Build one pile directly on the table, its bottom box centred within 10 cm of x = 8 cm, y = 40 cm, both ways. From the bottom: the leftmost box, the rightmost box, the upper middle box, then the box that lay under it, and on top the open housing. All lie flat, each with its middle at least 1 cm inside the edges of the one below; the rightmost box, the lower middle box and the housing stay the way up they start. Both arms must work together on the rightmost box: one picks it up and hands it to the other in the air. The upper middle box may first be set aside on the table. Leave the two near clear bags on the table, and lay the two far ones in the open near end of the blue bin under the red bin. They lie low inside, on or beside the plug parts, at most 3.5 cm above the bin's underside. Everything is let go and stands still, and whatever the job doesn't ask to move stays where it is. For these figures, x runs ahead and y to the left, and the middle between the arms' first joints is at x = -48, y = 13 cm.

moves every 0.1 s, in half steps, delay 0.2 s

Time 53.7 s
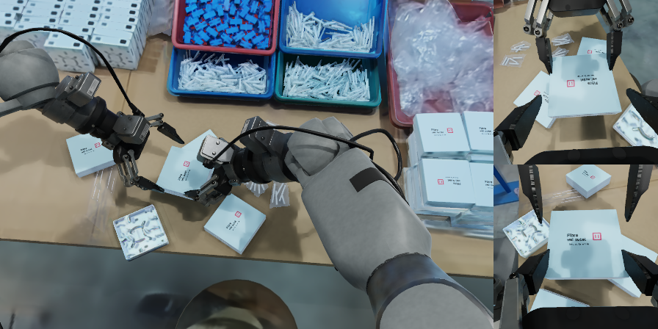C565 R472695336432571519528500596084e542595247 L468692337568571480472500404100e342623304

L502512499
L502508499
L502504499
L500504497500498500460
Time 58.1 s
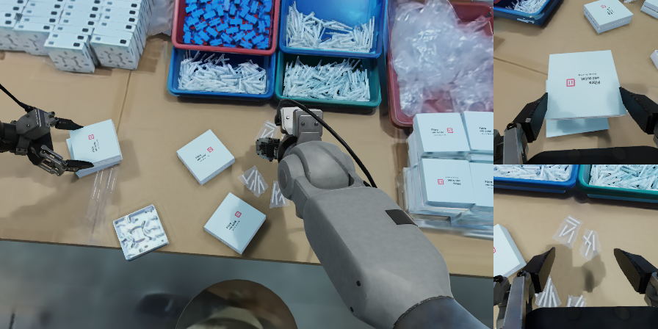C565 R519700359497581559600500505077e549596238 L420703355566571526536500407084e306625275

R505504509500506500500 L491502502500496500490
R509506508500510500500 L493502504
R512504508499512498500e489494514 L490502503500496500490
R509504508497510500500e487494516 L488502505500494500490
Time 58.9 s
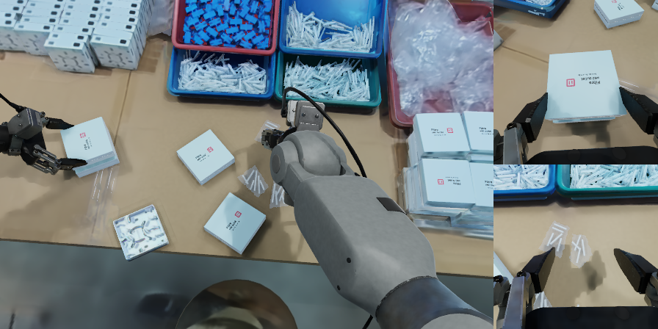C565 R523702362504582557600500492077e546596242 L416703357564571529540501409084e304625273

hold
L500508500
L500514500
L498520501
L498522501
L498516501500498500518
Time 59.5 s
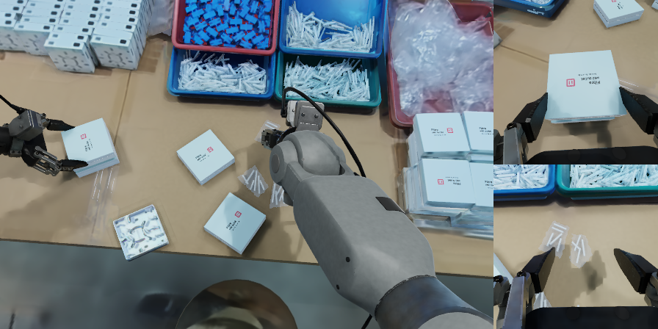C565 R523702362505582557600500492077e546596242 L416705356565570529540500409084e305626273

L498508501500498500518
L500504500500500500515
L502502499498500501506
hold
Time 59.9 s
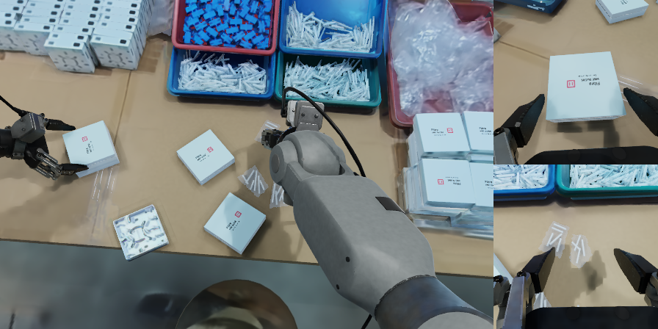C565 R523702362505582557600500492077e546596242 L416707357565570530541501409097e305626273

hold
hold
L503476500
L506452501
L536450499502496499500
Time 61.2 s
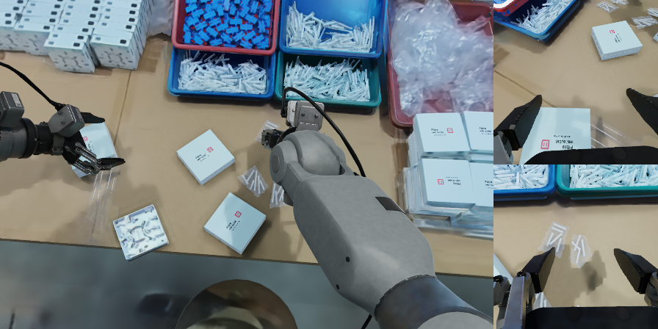C565 R523702362505582557600500492077e546596242 L439698356561571537551501414100e315629284

L572502493499494498500e550500542
L570506494501494502500
L569504495501492502500
L567504494500494500500
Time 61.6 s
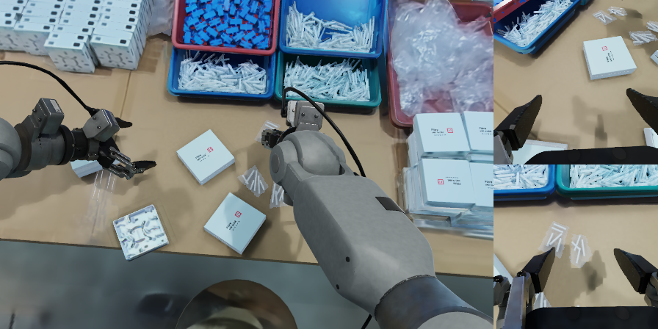C565 R523702362505582557600500492077e546596242 L452699355559570539555500416100e323631292

L561504496500494500500e555494535
L550504498498494501500e548486530
L537502501501496502500
L524502504
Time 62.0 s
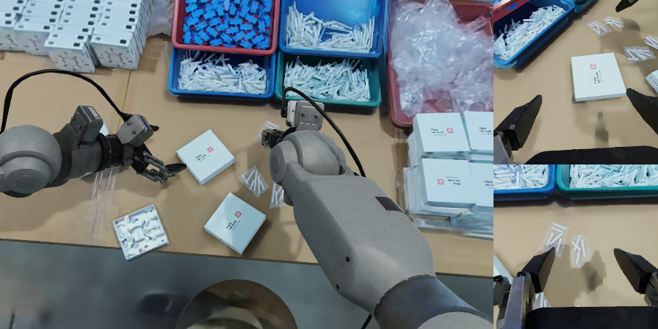C565 R523702362505582557600500492077e546596242 L466700354557571542559500419100e334633298

L518504500
L517504499498496501500e524478514
L517502499e524472517
L514500501
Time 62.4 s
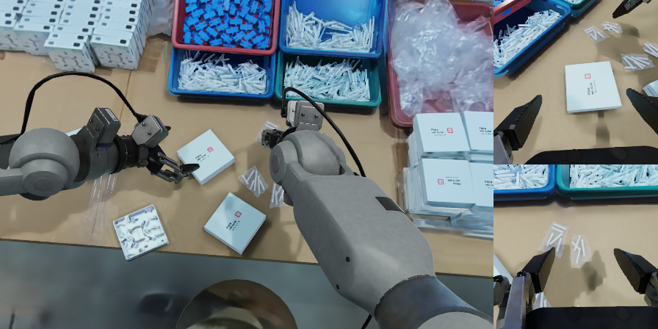C565 R523702362505582557600500492077e546596242 L472700354556571543562499421100e340632302

L511502504
L514502501500498500500
L514502501e519484510
L508502501e515478509
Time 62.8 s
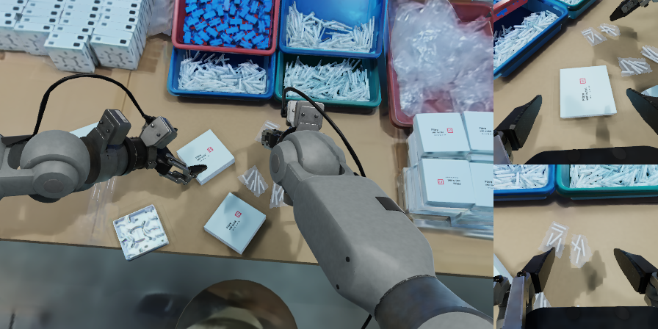C565 R523702362505582557600500492077e546596242 L474700354556571544562500421100e344629304

hold
hold
hold
hold
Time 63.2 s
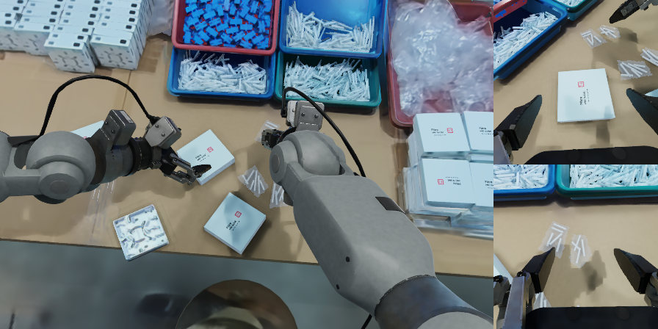C565 R523702362505582557600500492077e546596243 L476700354555571544562500422100e346627305

hold
R499512506500504500472 L508512504
R500526510500508500472 L516524507
R498542510500508500480 L518542509
R499546511501506502494 L515552509
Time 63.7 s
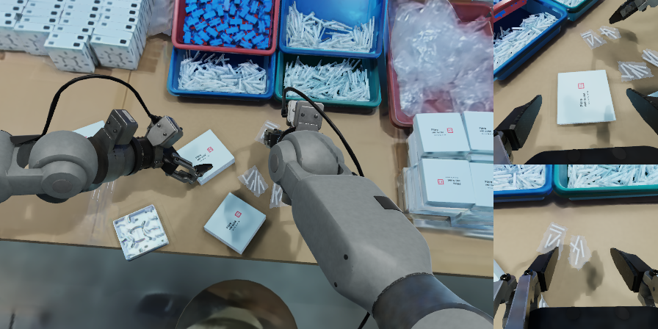C565 R523705363507582557599500489055e545598244 L478702355556570544562500422100e348628305

R498538507 L508546506
R500528503 L503536503
R498518504 L500524503
R498516504 L500522500
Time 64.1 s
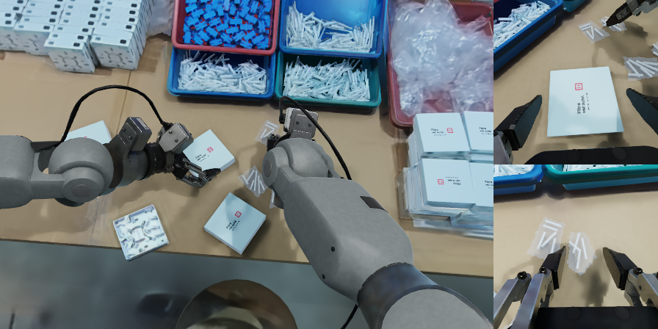C565 R523712364508582557599500486051e544601248 L480709356556570544562500422100e351631306

R500510503 L500514500
R500506500 L500508500
R499506498497500500460 L500504500500500500460
R497506497497500500460 L500504500500500500460
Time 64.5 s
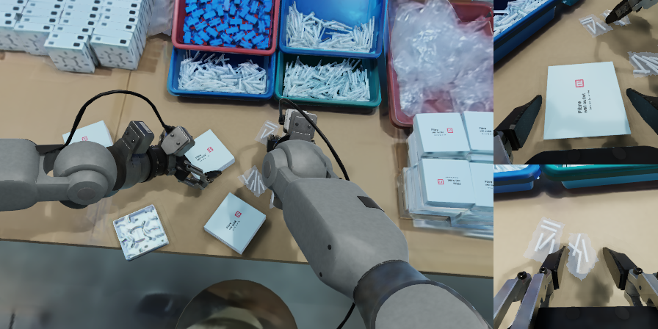C565 R523714366508581558599500486051e543603249 L480713356555571544562500422100e352632306

R496506495498500501460 L499504498500500500460
R498506494500500500466 L499502498500500500460
R498506494500500500466 L499502498500500500460e503492503
R498506494498500501466 L499502498500500500460
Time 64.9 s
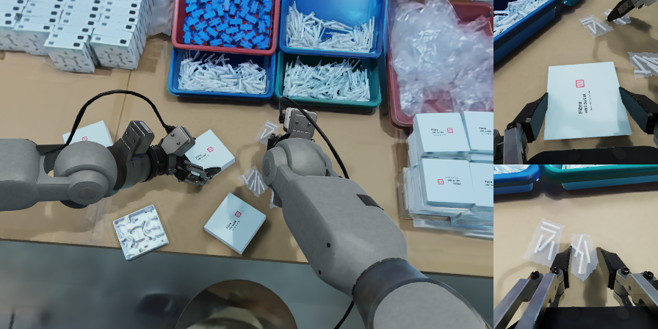C565 R523713366508581558599500486035e543603249 L480713356556570544562500422083e352632306

R496488495 L496478498
R497470497 L494450499
R490442513 L464432504502506499490
R487418534503498497490 L434428508503510497490
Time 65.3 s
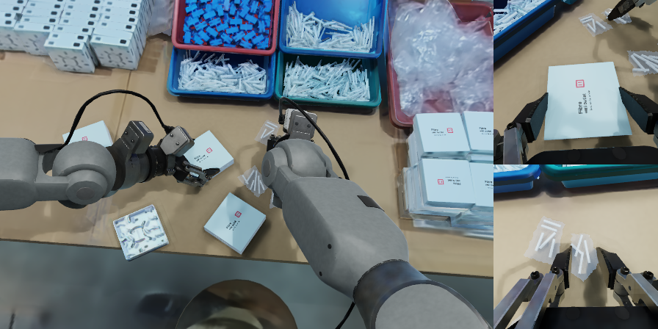C565 R523713365508582556599500486035e543602249 L479711356555571543562500422084e351630306

R476424553506496498490 L418452513502506499490
R474444557507498499490 L427470505502508499490
R476458553 L433478500500508500490
R475466554503498500490 L430480506500506500490
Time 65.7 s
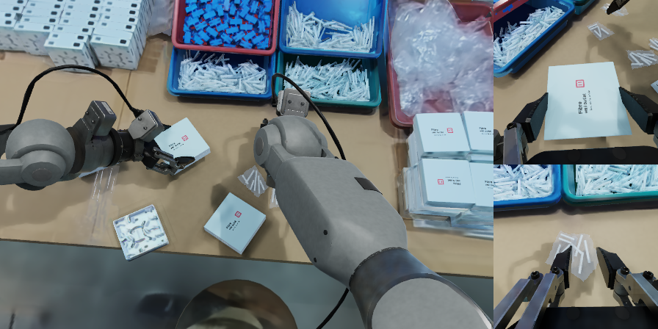C565 R518703369507583556599500488034e541598250 L467701357558571540557500418084e338623302

R473472558 L433478506502508499490
R476474559504498499490 L430482506502508499490
R473478558 L430486506502508499490
R474484557 L429492504502508499490
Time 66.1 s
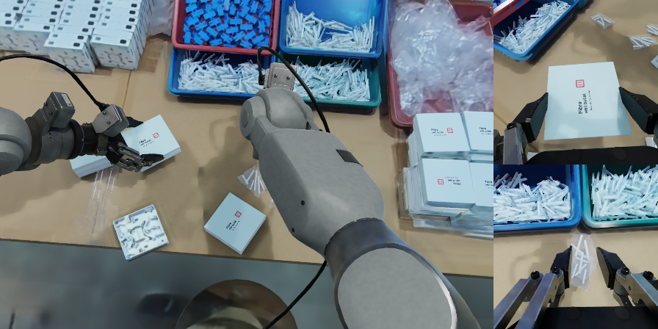C565 R511699379505583556600500490034e533599258 L450698357560571536551500414084e324619294

R472488557503498500490 L430494506502506499490
R473486556 L431494507500506500490
R482484551e457502530 L438494507502506499490
R483484542504500499490e462500526 L445494512502504499490
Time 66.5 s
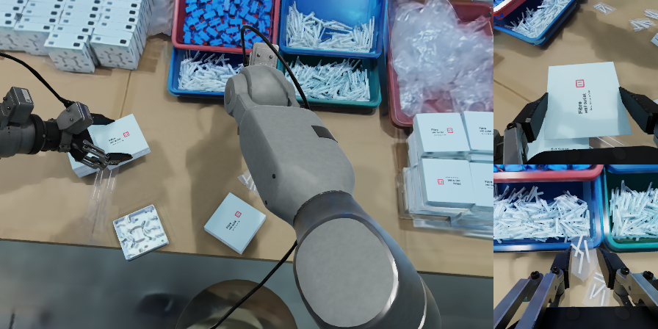C565 R505699388504583556600500492034e527601264 L438698357562571532546500411084e316617287

R491486536 L457498507
R497486528 L474494509502502499490
R496488524 L479494506
R496488521503498500490 L478492508502502499490
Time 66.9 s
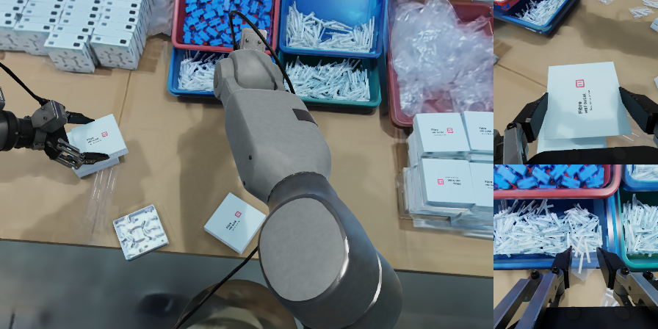C565 R501699394504583556600500493034e520602268 L428699357563572530543500410084e311616281

R494486521 L478494508
R500486518 L484494508
R497486518 L487494506500502497490
R495488517 L487492506
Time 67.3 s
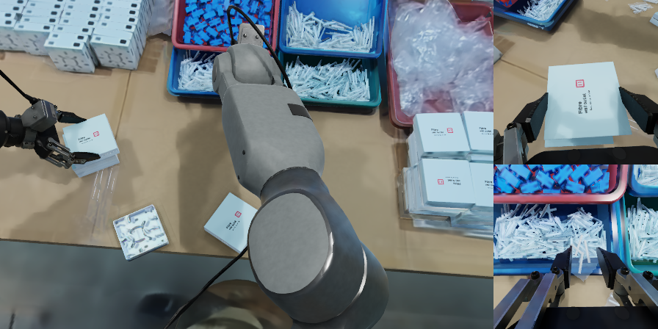C565 R500699397503583556600500494034e517603270 L423699358563572529542500409084e309616279

R494486518 L484494508
R497486515 L489492506
R499486511 L494492505
R500488510 L499492506
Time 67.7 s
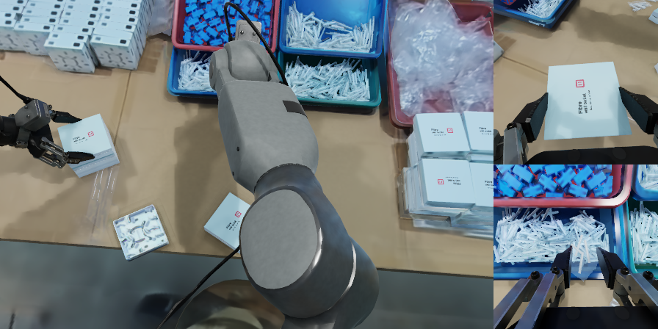C565 R499699398503583556600500494034e516604271 L420699358564571528541499409084e308616278

R500488510 L501492504
R500488510 L501492504
R499486508 L501494504
R501488507 L500496503
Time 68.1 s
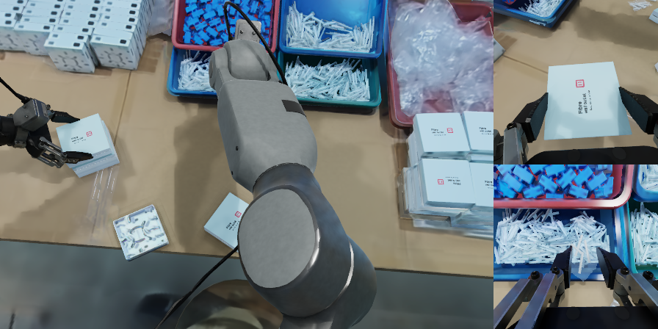C565 R499699399503583556600500494034e515604271 L420698358564571528541500409084e308616278

R501490504
R501494504
R500496503
hold
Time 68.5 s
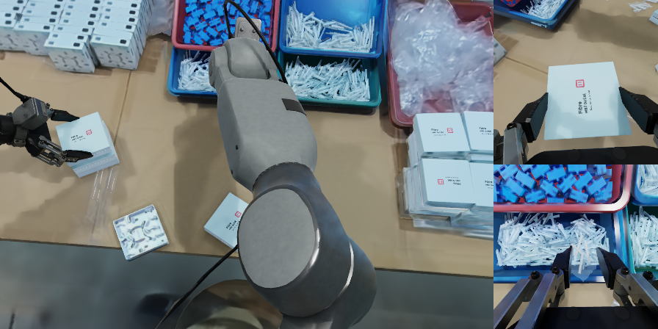C565 R499697399503582557600500494034e515604271 L420698358564571529541500409084e308616278

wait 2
R500514510 L500504500
R501528520 L500508500
R502546519 L500514500
R507552515 L502516499
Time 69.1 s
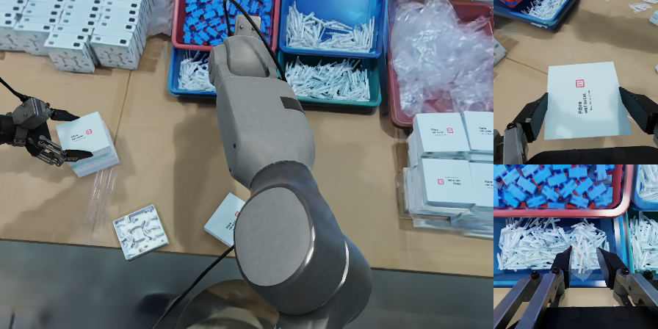C565 R498698401503581558600500494034e514605272 L420698359565571529541500409084e308616278

R508542509 L502516499
R507532505 L503514500
R506518501499500498515 L502512499501500502518
R504510499499500498515 L502506499501500502518
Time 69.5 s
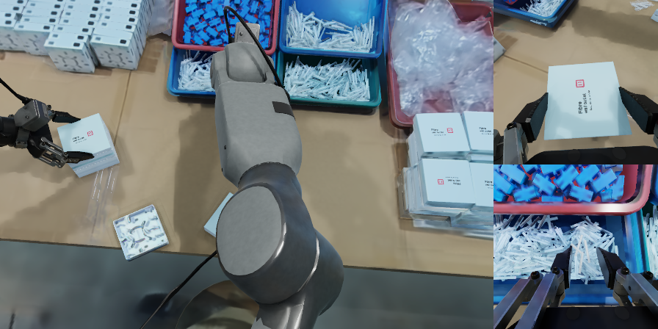C565 R498706404503582558600500494034e509612275 L420700359565571529541500409084e308616278

R502506499500500500513 L503504495500502500515
R500508497500500500506 L503504495500502500506
R501508494 L502504496
R501508494 L502504496
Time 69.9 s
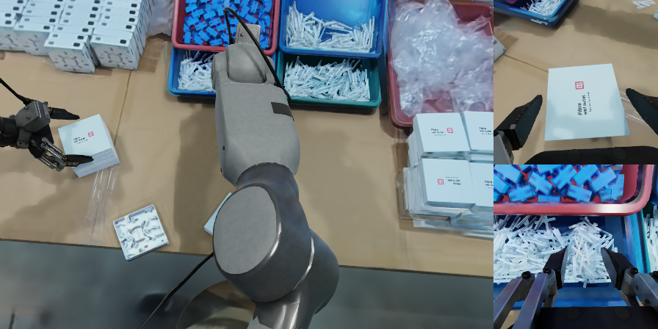C565 R499706405504581558600500494046e509613275 L420701359565570530541500409100e308616278

R503506497 L502504496
R504486492 L505476496
R503468485 L505448496
R504448479 L530440489502494499500
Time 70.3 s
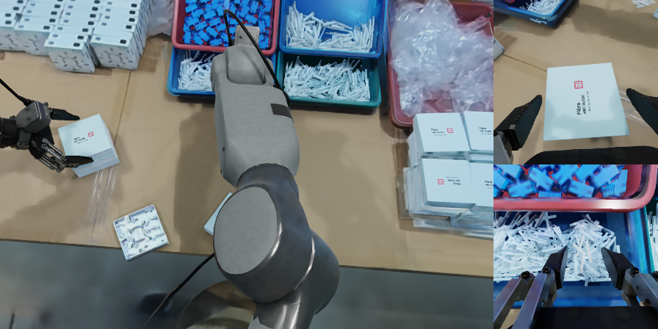C565 R499707403504582557600500494047e510612274 L420701358564571529541500409100e308616278

R503444475 L552456478502488499500
R501452473501496502500 L562472462500494497500
R512464470501494502500 L564486461502494499500
R525472464500494500500 L562498462500490500500
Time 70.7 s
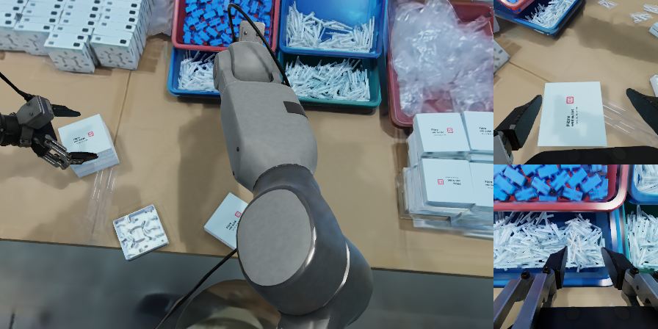C565 R501699399504582557600500494047e516605271 L426693356562571533547500412100e308615278

R534476462500494500500 L572504452499490498500
R518484478 L546502470
R519488476500496500500 L546504468499496498500
R525488467500494500500 L552504473500488500500
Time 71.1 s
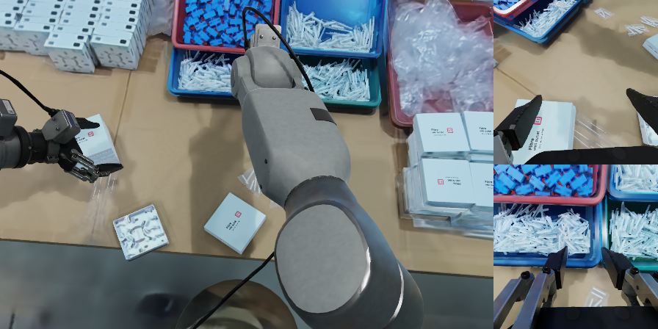C565 R508694392502582558600500497047e525598264 L439693348560571538553500415100e313616284

R542486463500494500500 L573506453500492500500
R524490478e512472483 L547502469
R519492476e507470484 L544504472499494498500
R527490467500494500500 L551504474499486498500
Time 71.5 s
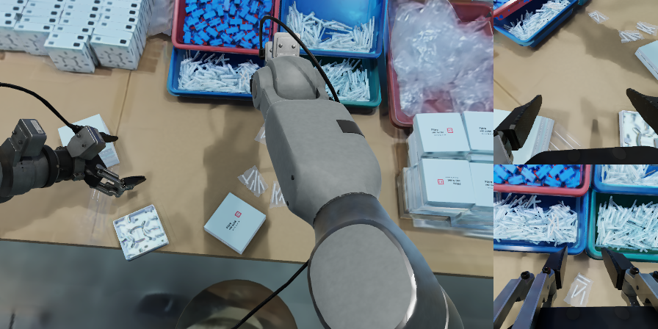C565 R514693386499582557600500500047e531595259 L449694342557571542559501419100e320619291

R541490461500494500500 L572506452499492498500
R529494476 L546504470
R518494478500496500528 L542504473500494500500
R526494468501492502528e513476474 L551506474500486500500
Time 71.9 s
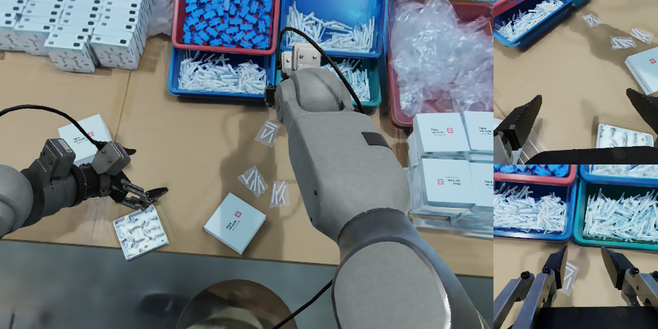C565 R520692381498582557600500503047e534591254 L457695338553571546565501424100e329621297

R545492460501494502520e519472466 L573506456499490498500
R531494475500498497506 L544504472
R522496477500498500500 L542504476500494497500
R526498468500494500500 L551506477502488499500
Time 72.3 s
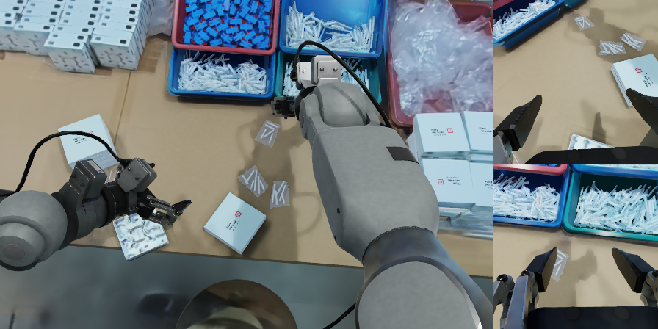C565 R526691374496582557600500507073e537588249 L467697332550571550570501429100e341625303

R545498460500494500500 L570510459499490498500
R525498477 L542504479499492498500e554536510
R520498481 L538506480498492501500e553538505
R521498475503496500500e506484482 L543508480500488500500
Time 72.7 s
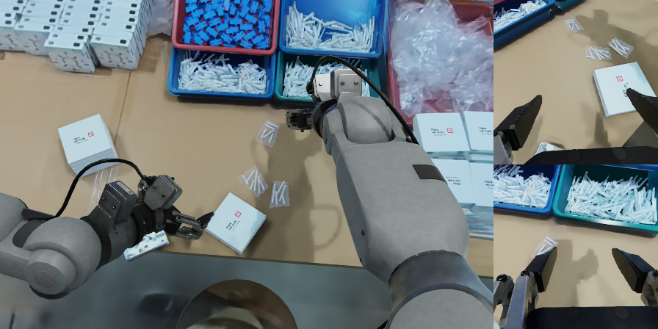C565 R532692368494582557599500511073e541586244 L477698326546570554575501434100e355630307

R530500473500496500500e506484479 L554506471499492498500
R527500476 L539506481499492498500
R515496487500498500500 L526502491
R510496490 L521502491500496500500
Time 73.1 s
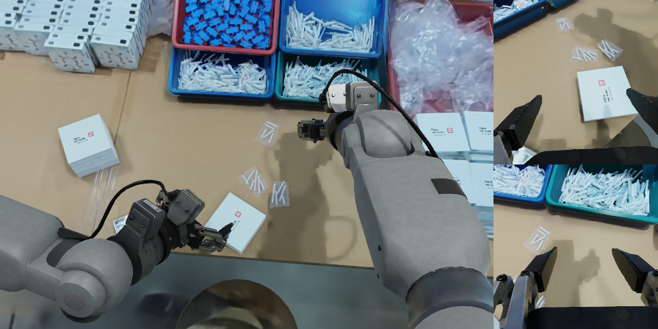C565 R537692363493582557599500513073e543585241 L485699322543571556579501439100e367636308

R508498491 L519502495
R508498491503498500500 L521502491500496500500e532490505
R506496492 L513502497e528484503
R505498493e494490499 L513500497500498500500
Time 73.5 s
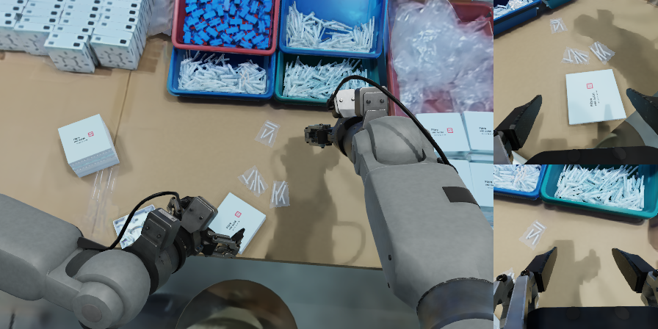C565 R540692361492582557599500514073e544585239 L490700319541571557581500441100e374637308

R505496496500498500500e494488502 L512500498500496500500
R505496493 L513500497
R505494496 L512502495
R502496499 L504502499e513486503
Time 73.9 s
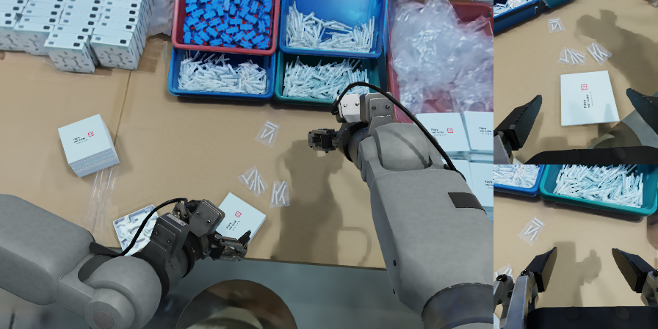C565 R541693359491582557599500515073e544584238 L493700318540571558582501443100e379636309

Le510484502
L501496504
hold
hold
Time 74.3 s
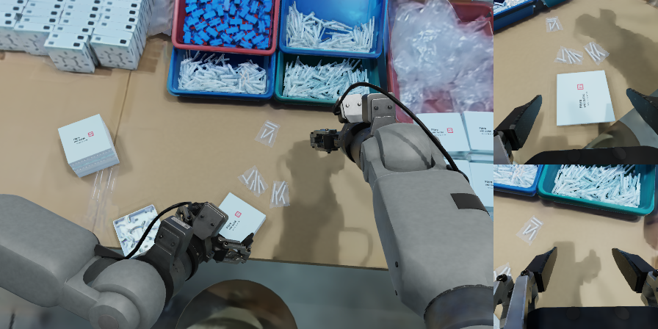C565 R542692359492582557599500515073e544584238 L493700317540571558582501443100e381635309

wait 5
L504514505
L508528509500498500500
L508544509
L508550506
L502544506
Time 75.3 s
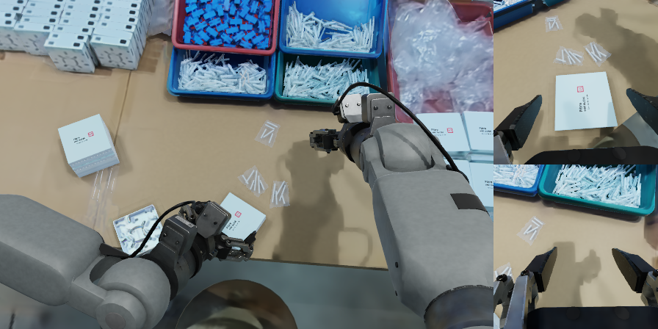C565 R541692359492582557599500515073e544583238 L495704319540570559583500444100e382636308

L499532506
L500522503
L500520500
L500514500
